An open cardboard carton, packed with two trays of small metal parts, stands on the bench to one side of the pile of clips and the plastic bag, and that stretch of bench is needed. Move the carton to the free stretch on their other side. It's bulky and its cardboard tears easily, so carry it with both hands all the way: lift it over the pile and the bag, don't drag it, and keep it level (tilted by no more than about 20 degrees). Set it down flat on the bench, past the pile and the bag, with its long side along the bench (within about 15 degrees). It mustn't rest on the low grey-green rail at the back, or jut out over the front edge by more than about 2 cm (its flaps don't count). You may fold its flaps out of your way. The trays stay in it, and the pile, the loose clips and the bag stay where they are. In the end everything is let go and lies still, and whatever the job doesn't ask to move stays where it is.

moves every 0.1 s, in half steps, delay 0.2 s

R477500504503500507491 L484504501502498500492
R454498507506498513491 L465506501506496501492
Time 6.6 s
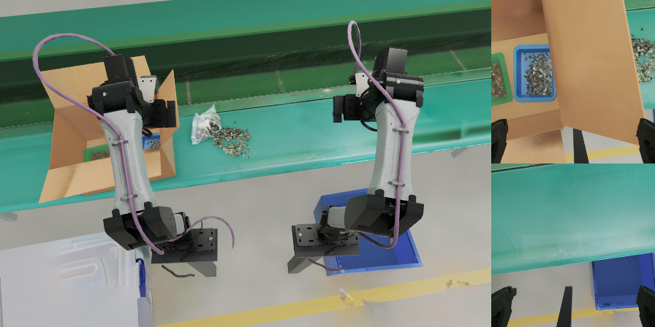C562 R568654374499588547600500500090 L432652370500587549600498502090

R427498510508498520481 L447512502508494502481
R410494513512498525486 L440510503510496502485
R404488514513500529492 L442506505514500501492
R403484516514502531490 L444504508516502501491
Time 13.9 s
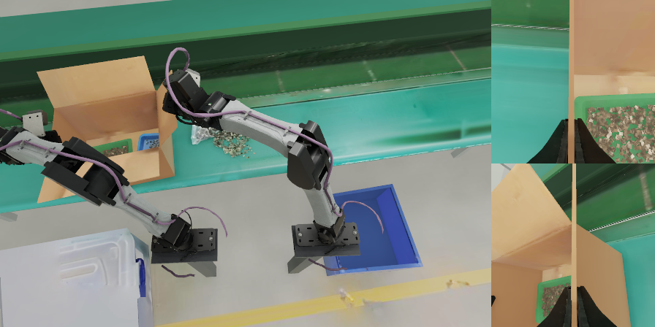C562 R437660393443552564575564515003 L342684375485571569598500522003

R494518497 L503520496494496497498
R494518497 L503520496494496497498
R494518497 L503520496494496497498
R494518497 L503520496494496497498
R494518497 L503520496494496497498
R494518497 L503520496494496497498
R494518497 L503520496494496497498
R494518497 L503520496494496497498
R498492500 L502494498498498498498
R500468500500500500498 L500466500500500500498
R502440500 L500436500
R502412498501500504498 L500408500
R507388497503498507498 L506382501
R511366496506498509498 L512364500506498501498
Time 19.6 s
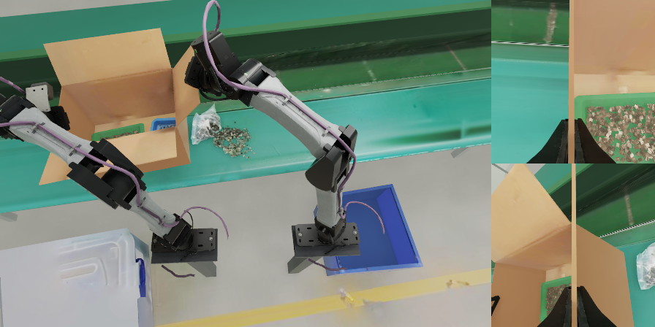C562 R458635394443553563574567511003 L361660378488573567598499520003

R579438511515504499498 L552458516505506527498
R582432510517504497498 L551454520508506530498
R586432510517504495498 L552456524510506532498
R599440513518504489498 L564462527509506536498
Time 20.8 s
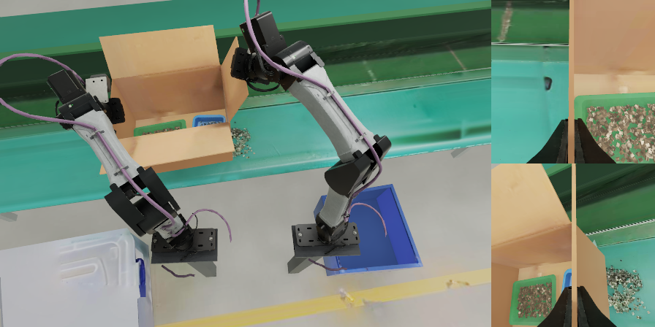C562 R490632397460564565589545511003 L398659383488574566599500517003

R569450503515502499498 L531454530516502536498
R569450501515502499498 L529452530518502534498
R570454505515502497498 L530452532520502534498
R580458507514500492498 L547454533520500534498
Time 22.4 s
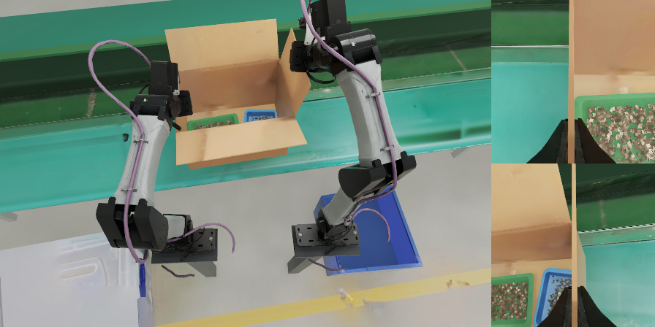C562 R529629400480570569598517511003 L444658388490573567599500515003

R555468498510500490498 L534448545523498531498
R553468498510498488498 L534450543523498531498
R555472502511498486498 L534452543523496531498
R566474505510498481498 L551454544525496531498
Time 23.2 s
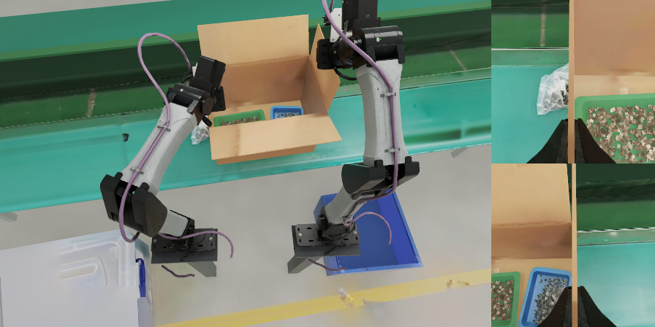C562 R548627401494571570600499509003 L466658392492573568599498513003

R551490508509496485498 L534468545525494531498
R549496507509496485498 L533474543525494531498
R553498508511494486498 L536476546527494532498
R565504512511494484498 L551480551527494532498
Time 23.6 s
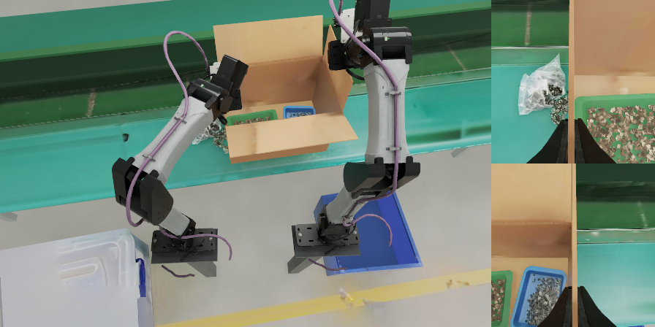C562 R557629403501571570599490509003 L477660394493573568599498512003

R548494505510494488498 L534476547527496530498
R546494507513494486498 L534482547527496530498
R547498511515494487498 L533486549529494530498
R547500511515494487498 L533486549529496530498
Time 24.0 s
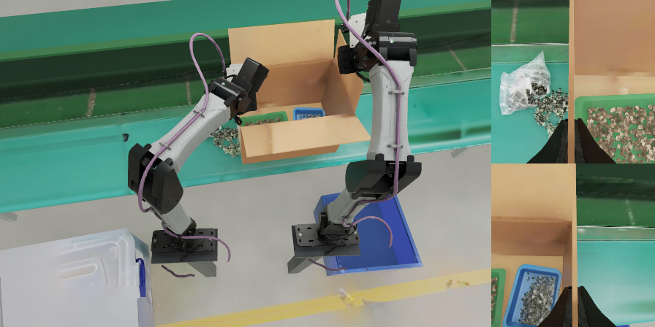C562 R566634405506572569598483509003 L488664396492574567599499512003

R549502511513492486498 L542498547526496525498
R549502511515492487498 L544500545524496521498
R547500511515492487498 L545498543523496521498
R545498511517492485498 L547498544523498519498
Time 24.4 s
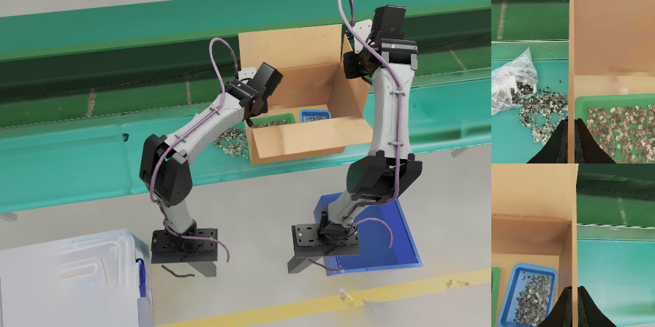C562 R573640407508572569597479510003 L496669398491574567599500513003

R537490511517492485498 L543496541522498514498
R530488512519492485498 L540494538522498512498
R525482509519492487498 L536492537522498510498
R521478508519492487498 L534492535520498510498
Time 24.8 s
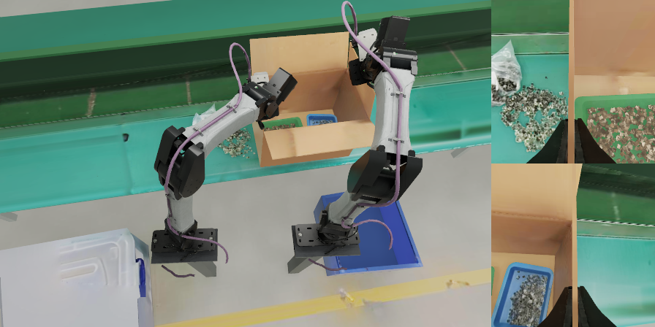C562 R580648409512572568596474511003 L504675399490575565599502513003

R515468505518494491498 L526484534521498508498
R512466502520494492498 L522484533521500508498
R508468502517494495498 L519484530521500508498
R508470500517494495498 L517484530521500508498
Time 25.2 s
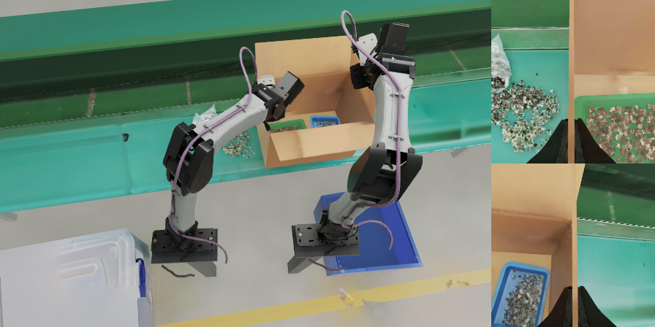C562 R583652410514571569595470512003 L508679400490576564599501514003

R508470500517494497498 L519486530521502508498
R506472499517496497498 L519486530519502508498
R504470499516496499498 L517486530519502506498
R504472499515496499498 L517488528519502506498
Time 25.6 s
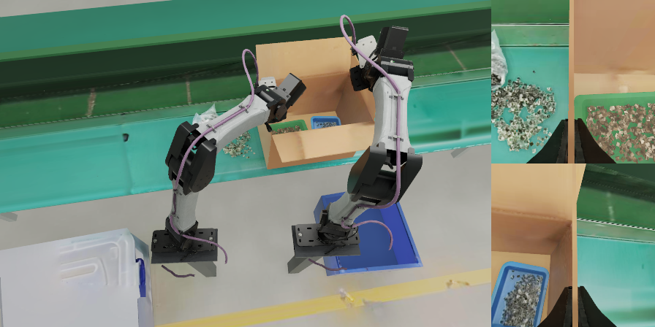C562 R584654411515571569594468513003 L509681400490576564599501515003

R504478499515496499498 L517492528519502506498
R502478498512496500498 L517492526517502505498
R502478498512496500498 L516492525517502505498
R502476498512496502498 L516490525519504506498
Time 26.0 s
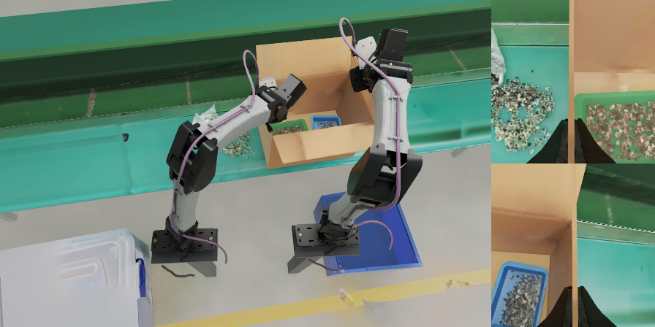C562 R584654411515569570594467513003 L509681400490576564599501515003

R503476496510498502498 L514488525519504508498
R503476496510498502498 L514488525519504508498
R503476496510498502498 L514486525519504508498
R501476496510498502498 L512486525519504508498
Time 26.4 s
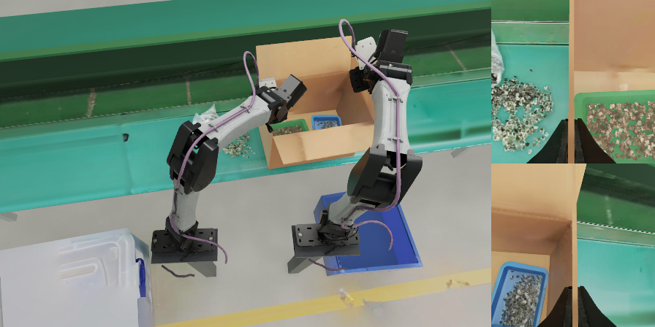C562 R584654411515569571593467513003 L510682400490576564599500516003

R496478497508496502498 L508484522517502507498
R492482498506496501498 L503486519515502509498
R488490500504496503498 L497488514510500510498
R486498499 L494494509508500510498
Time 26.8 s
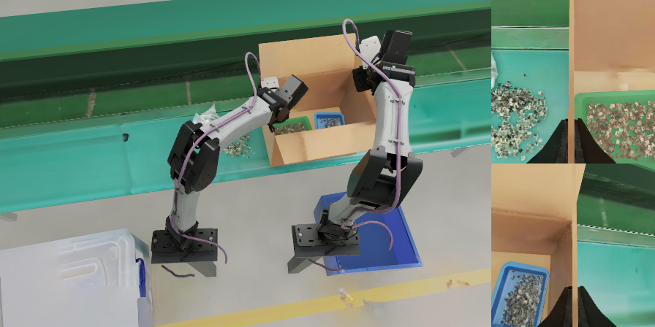C562 R586652411516566573593466510003 L512682402492574567599498515003

R486504497497496504498 L493498505504500511498
R487506495495496503498 L493498503504500511498
R487506493495496503498 L493500503502500511498
R487506493495496503498 L493500503502500509498
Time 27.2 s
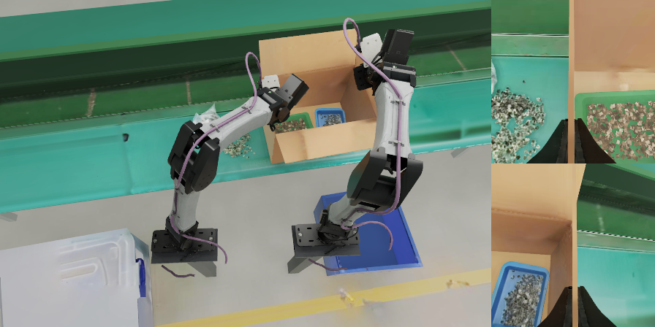C562 R586650411516564575593465510003 L512680403491572569599498515003

R485512493495496503498 L493504503502500509498
R483516493495496503498 L491508502502502509498
R483522491495496503498 L489514502502502509498
R481524490495496503498 L490516500500502508498
R480524490495496503498 L488514500500502508498
R480520490495496503498 L487512502500502508498
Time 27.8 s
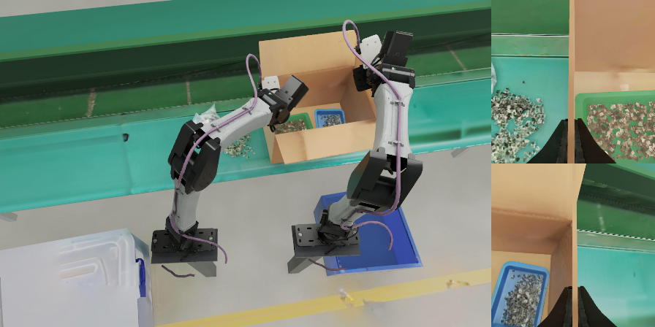C562 R586653411516564575593466510003 L512682403491572569599498515003

R479518492497496504498 L487514502501500506498
R476522495497494504498 L485518501501500506498
R482524499500494502498 L480524498497498506498
R485526503502494500498 L474528497495496503498
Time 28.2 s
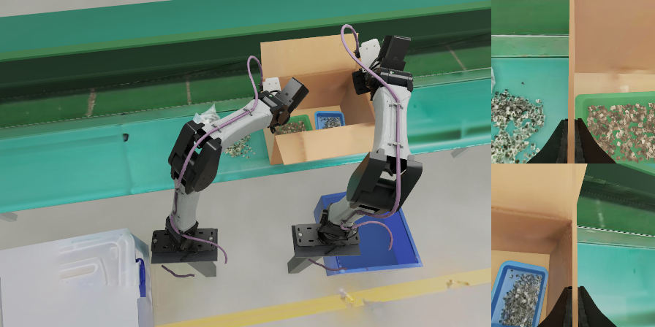C562 R587654410518564574593464508003 L513683403491571570599499513003

R492526509502496498498 L468532496491492502498
R500530512505498497498 L465538493487492502498
R507536516505500495498 L463542491485492501498
R515538519505502493498 L459548490484490501498
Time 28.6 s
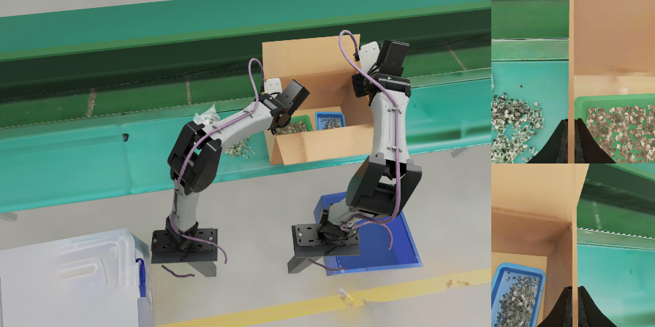C562 R587655409520561576592462507003 L513683403492569572599500512003

R516538523503502494540 L459548492482490501540
R515538527502502498540 L460550494482490501540
R519548518492504498529 L463548493479492502529
R522572500480508498500 L472544488480494500500
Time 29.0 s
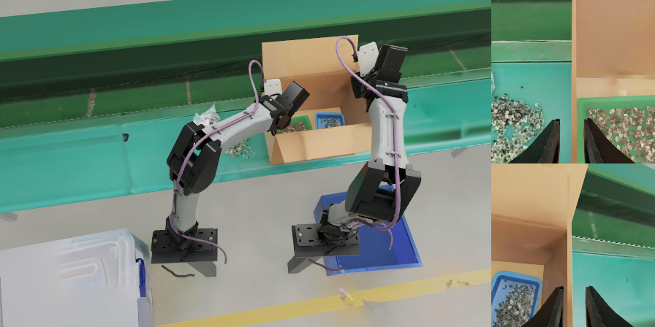C562 R586652411519554582591459506028 L512683403491568573599499513029

R526586493472512499500 L472542487480494500500
R527592489469512500500 L472540487482494501500
R527584489470512498500 L474538485482496501500
R523572488474510499500 L477536483483498505500
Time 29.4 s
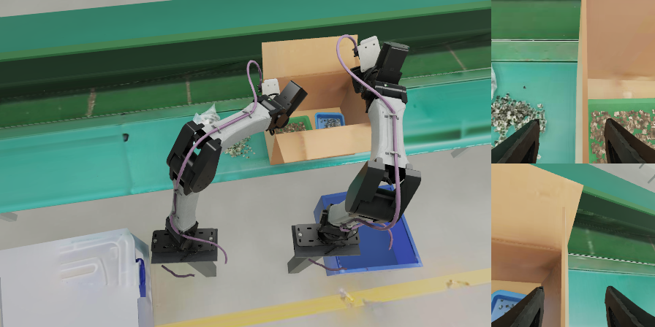C562 R585650413517548586591459505044 L511684404490568572599499515045

R518518483482508499518 L476502479487498506518
R510476480486506499518 L474468475490498508518
R506450471487504504514 L472440466498500508513
R500422465495498505505 L475410461511504506500
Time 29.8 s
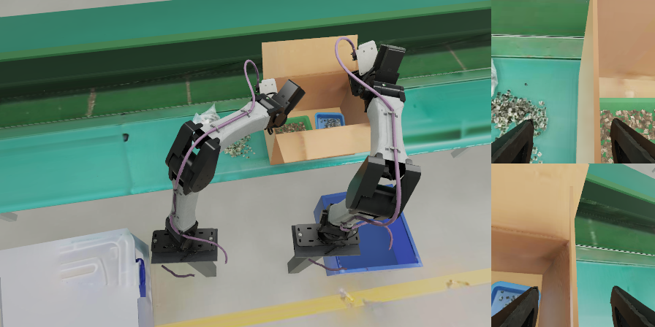C562 R586654413519554582591460505056 L509684403489570570599499517057

R499412461502496509500 L461390460522504504500
R498416457504492511500 L445380457530504504500
R491434462504490511500 L448406466525504507500
R485446471504490509500 L453430479521502508500
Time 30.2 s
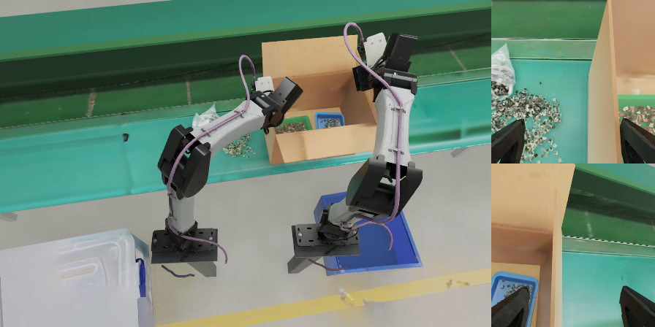C562 R589645409520558579592462505065 L505674398489567573599499515065

R482456478505490505500 L469452490515502507500
R483456481507490503500 L475466493511502506500
R489454484510492502500 L477466494511500504500
R490450486512492502500 L477460494512500500500
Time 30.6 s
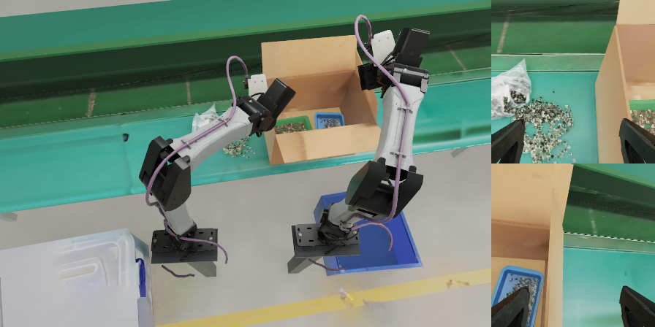C562 R589643406516561578594466507065 L500669395488562577599501514065

R490446486512492500500 L474456495512500500500
R488444488512492500500 L476456495512500500500
R488448490513494498500 L480462496510498500500
R489454492511494498500 L486468497508500500500
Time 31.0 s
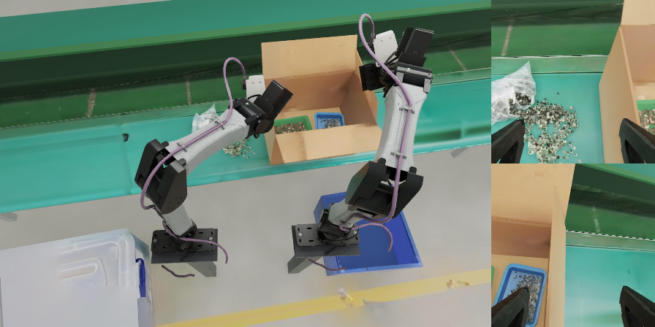C562 R589642405514562578595468508065 L498667394488560579599502513065

R489458492511494498500 L488472498508500500500
R489458492511494498500 L488474498506500499500
R491458494513494498500 L489472496506498499500
R493460495511496498500 L490474498506498499500
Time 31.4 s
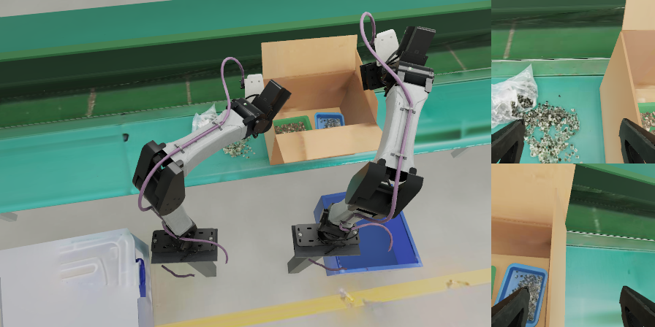C562 R588641404513562578595469508065 L497666394488560579599502513065

R495470495509496498500 L494482499
R496484497 L498490500
hold
R502506502
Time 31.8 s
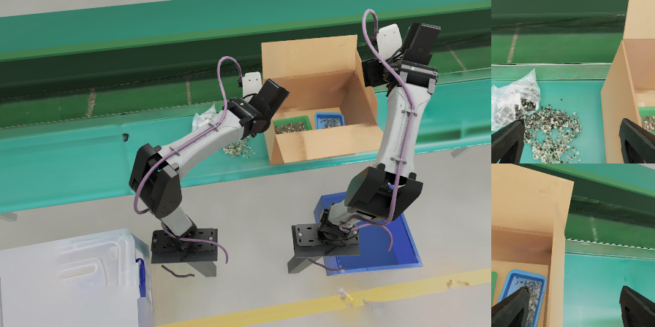C562 R587636403512557581594467509065 L496663394488557581599501514065

R502508502
R502508502
R502508502
R502508502
R502508502
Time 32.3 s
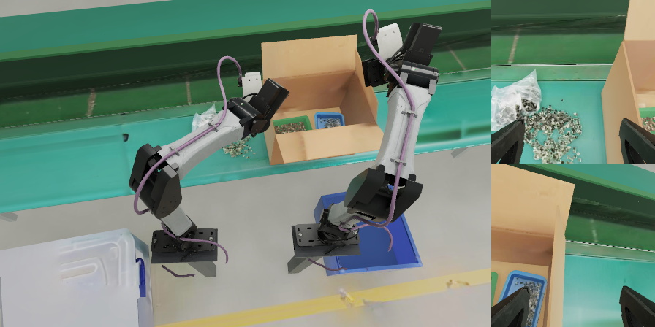C562 R587635403512557581594467509065 L496663394488557581599501514065

R502508502
R502506502
R502506502
R502504502
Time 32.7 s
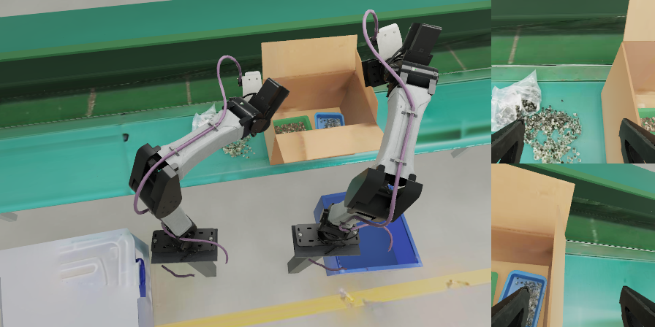C562 R587636403512557581594467510065 L496663394488557581599501514065

R502504502
hold
hold
hold
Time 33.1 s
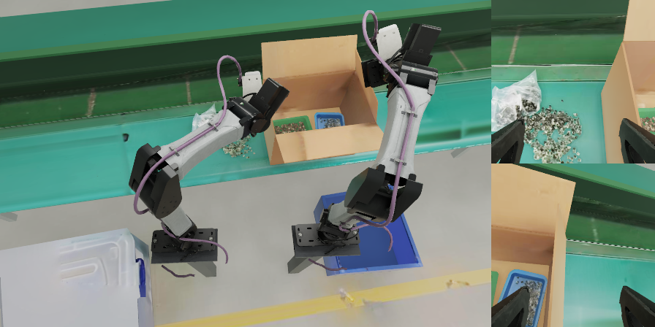C562 R587636403512557581594467510065 L496663394488557581599501514065

hold
hold
hold
hold
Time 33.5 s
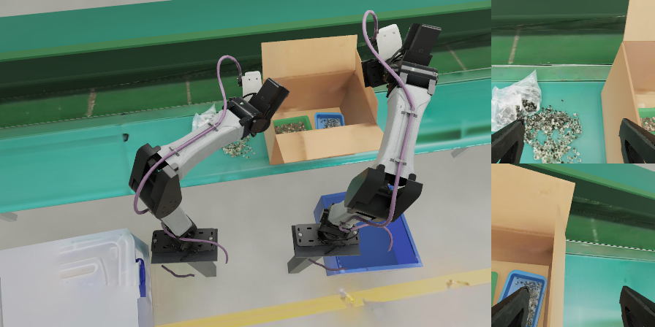C562 R587636403512557581594467509065 L496663394488557581599501514065

hold
hold
hold
hold
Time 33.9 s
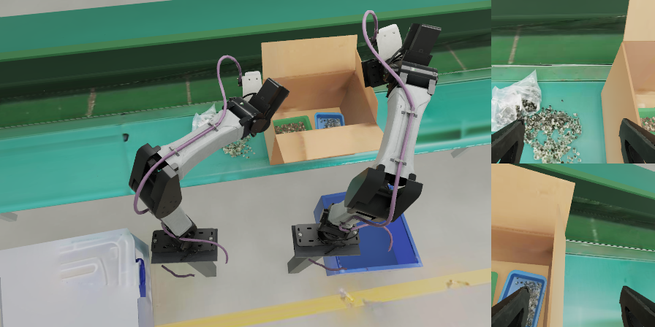C562 R587636403512557581594467509065 L496663394488557581599501514065

hold
hold
hold
hold
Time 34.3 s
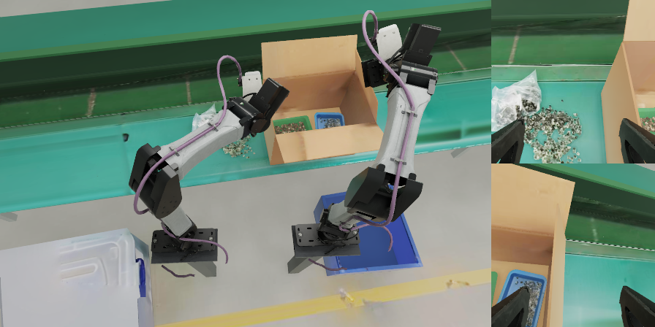C562 R587636403512557581594467509065 L496663394488557581599501514065

done
